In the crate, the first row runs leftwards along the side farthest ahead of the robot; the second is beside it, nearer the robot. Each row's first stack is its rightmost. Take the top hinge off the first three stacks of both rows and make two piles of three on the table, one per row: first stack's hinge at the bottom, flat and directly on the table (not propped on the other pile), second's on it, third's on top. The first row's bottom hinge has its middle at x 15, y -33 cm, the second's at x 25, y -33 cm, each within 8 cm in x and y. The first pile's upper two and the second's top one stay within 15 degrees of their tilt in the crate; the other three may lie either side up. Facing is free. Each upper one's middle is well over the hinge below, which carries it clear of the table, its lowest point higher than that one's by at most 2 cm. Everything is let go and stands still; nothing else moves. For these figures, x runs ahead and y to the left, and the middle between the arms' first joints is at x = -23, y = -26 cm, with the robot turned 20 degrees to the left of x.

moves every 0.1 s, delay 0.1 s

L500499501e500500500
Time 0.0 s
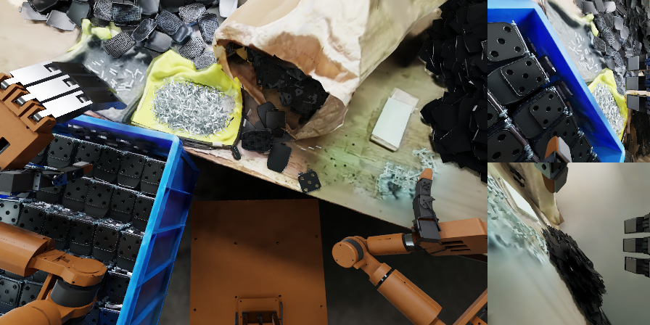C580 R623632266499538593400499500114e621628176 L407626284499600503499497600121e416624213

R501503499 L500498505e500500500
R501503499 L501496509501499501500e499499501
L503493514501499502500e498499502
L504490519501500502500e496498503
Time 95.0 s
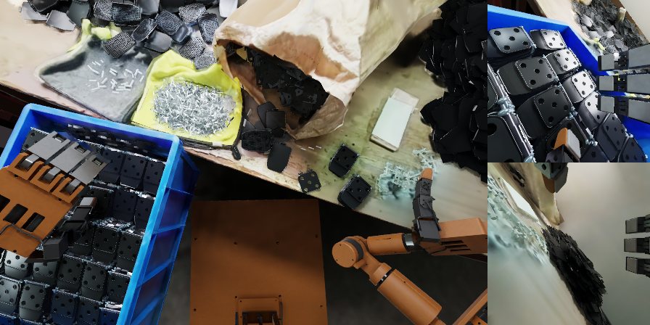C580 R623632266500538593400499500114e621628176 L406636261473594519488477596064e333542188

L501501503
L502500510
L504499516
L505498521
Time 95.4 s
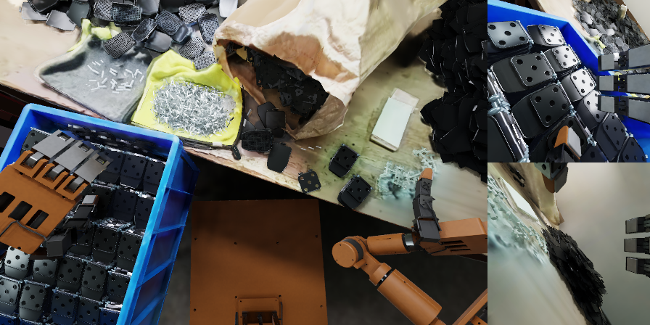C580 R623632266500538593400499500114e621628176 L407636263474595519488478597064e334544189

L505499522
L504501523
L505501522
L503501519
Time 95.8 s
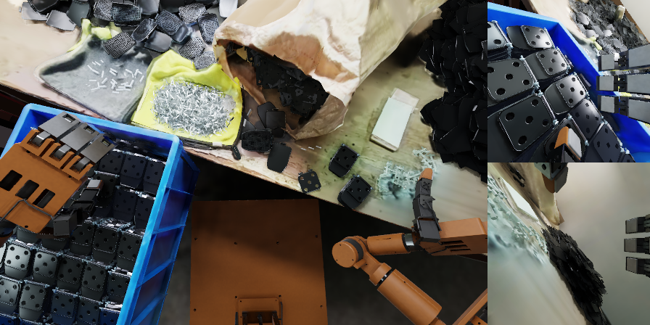C580 R623632266500538593400499500114e621628176 L409635274473594520488477596064e334546193

L503500515
L501494508
L500489502
L495493483495498504512
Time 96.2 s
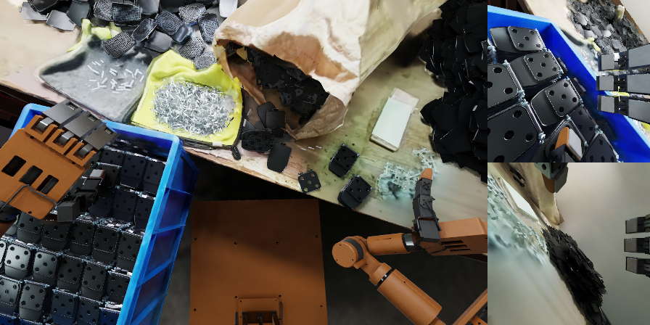C580 R623632266500538593400499500114e621628176 L409634277472594519487477597065e334545192

L491497467490496507512
L489500462488495507515
L489500464489495507513
L493499480494497504500
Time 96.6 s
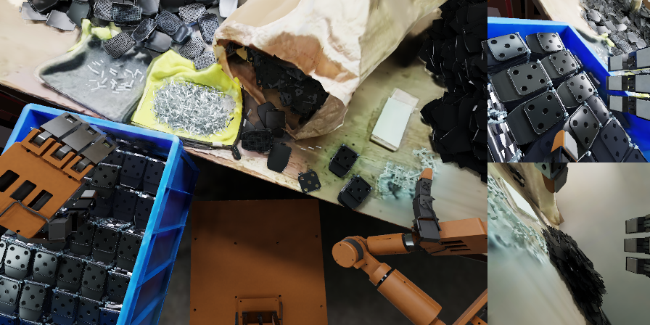C580 R623632266500538593400499500114e621628176 L406633262463593502483491598090e333539181

L497500495
hold
hold
hold
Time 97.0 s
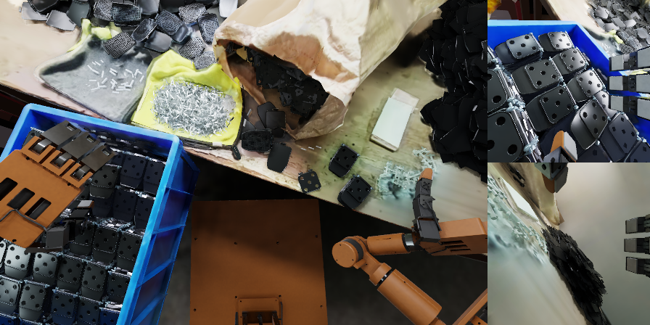C580 R623632266500538593400499500114e621628176 L406633260462593500482493598088e334537178

hold
L500504502
L501509504500498500500
L502509502
L502508499
L500506500
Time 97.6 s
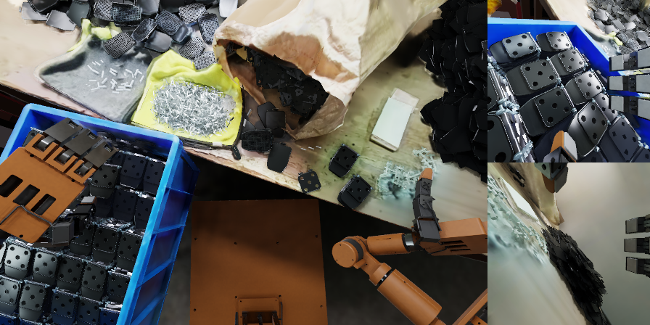C580 R623632266500538593400499500114e621628176 L406635263462592501481491598088e333539182

L500506499
L500504499
L501503499
L501502499
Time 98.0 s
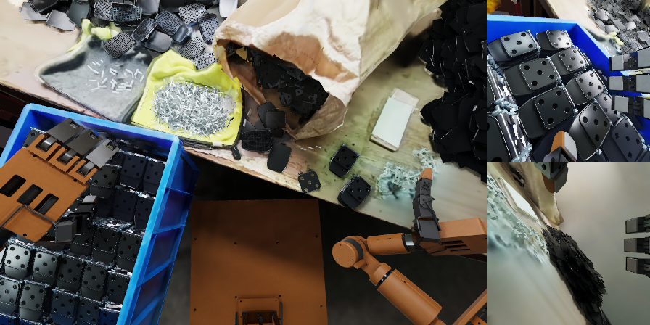C580 R623632266500538593400499500114e621628176 L406637263461592501481490598088e333539183

L501502498
hold
hold
hold
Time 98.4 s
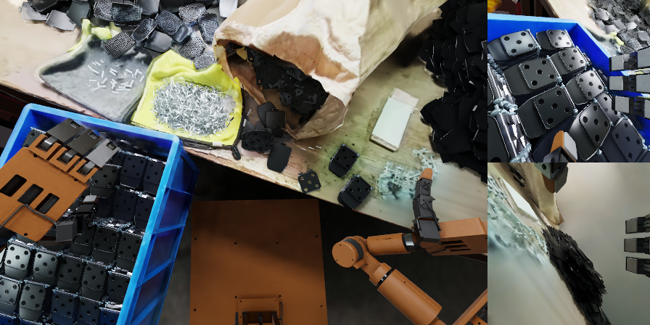C580 R623632266500538593400499500114e621628176 L406637263462592501480490598088e333540184

L500501499500500500478
L500501499500500500478
hold
hold
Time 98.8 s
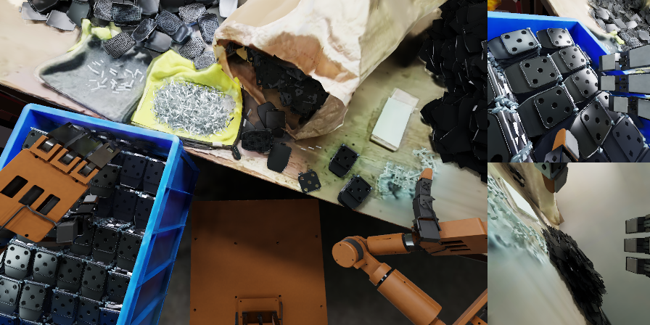C580 R623632266500538593400499500114e621628176 L406637263462592501481491598065e333540184

hold
hold
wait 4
L500498500
L500496500
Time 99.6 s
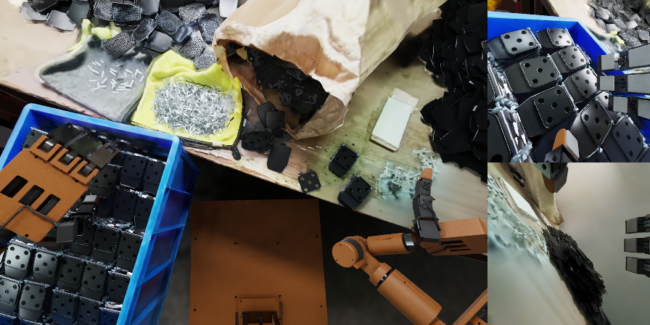C580 R623632266500538593400499500114e621628176 L406637263462592501481491598066e333539183

L501492503
L502489506502501500500
L505491516506502500500
L507494524508504500500
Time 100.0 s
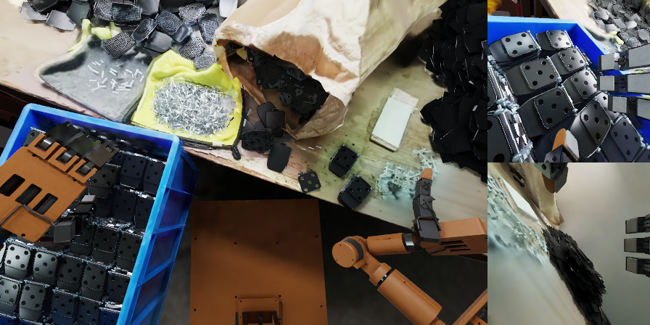C580 R623632266500538593400499500114e621628176 L406635264461592502482490598066e333539183

L509497524508504500500
L508499522507504500500
L506503514504502500500
L502507507502501500500e501510506
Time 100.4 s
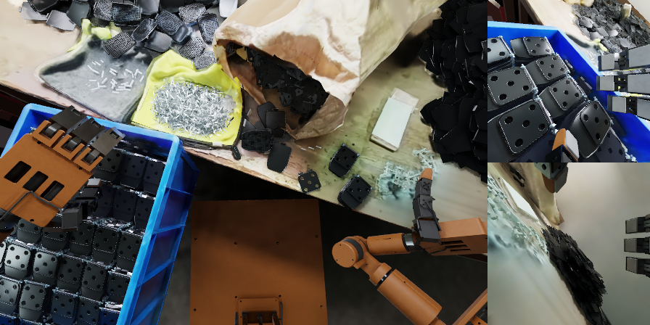C580 R623632266500538593400499500114e621628176 L409634274461591514487479597066e334543190

L502504502501501499520e500507500
L500502499500500500520
L500500499500500500505
hold
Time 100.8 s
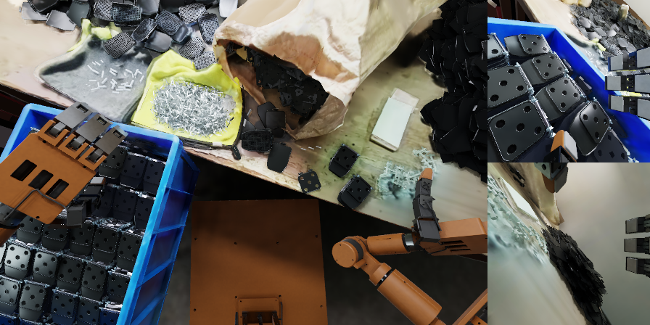C580 R623632266500538593400499500114e621628176 L409636274462591515487479597084e334545191

hold
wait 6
L500501501498497503500
L501503501495495505500
L501504500494495505500
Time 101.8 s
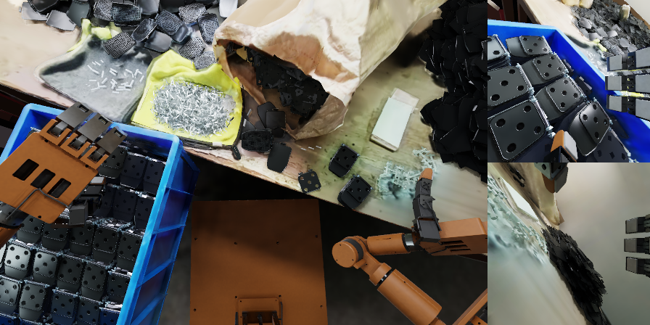C580 R623632266500538593400499500114e621628176 L410636274459590513486480597084e334546191

L500504499494496504500
L500504499496497502496
L500503499498498501500
L500502499
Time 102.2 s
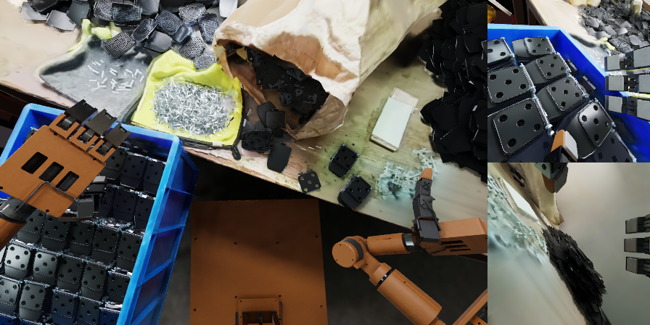C580 R623632266500538593400499500114e621628176 L410637275454589505482485597079e334546191

hold
hold
hold
L499501500499500500500
L500501500498500501500
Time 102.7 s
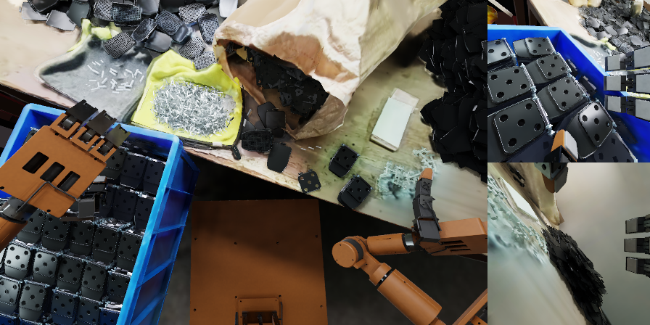C580 R623632266500538593400499500114e621628176 L410637275454588505481485597079e334546191

L500500500498500501488
L500500500499500500488
L499500498
L500502499
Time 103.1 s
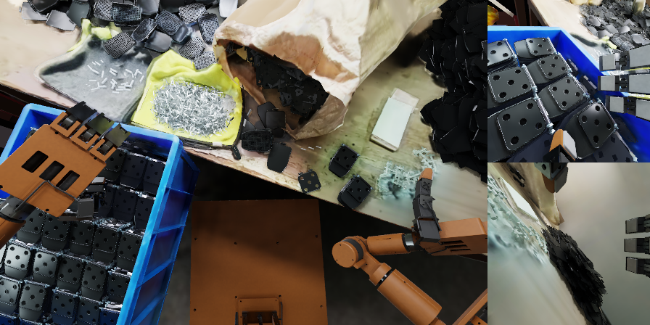C580 R623632266500538593400499500114e621628176 L410636274453588503481487597066e334546191

hold
hold
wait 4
L500498500
L500495500
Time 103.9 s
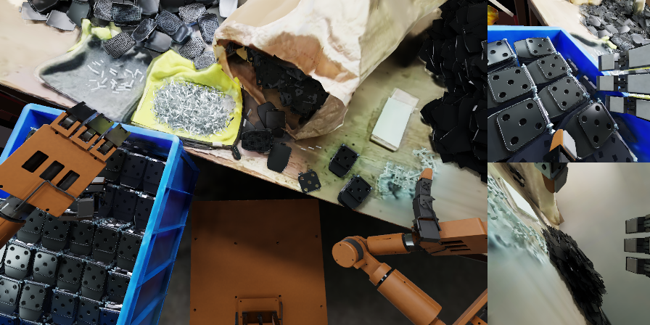C580 R623632266500538593400499500114e621628176 L410636274453588503482487597067e334545190

L500491500
L499487500
L499476500503499496500
L500467500506499492500
